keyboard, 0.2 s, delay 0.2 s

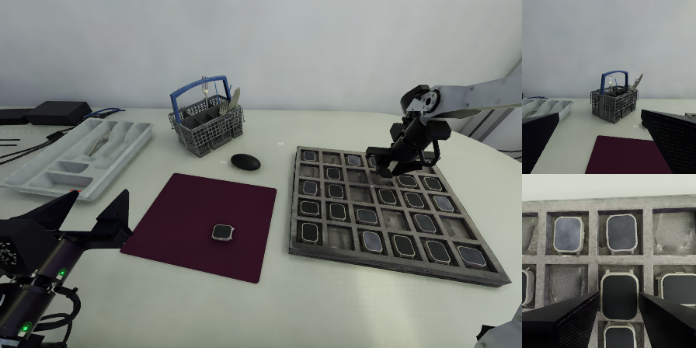R 357 417 400, 3 98 19, 99 0 -15, 39. L -287 279 211, 0 4 100, 100 -2 0, 88. Camera 481, 0 73 69, 100 1 0

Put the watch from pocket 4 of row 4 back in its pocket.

R> f7 x11
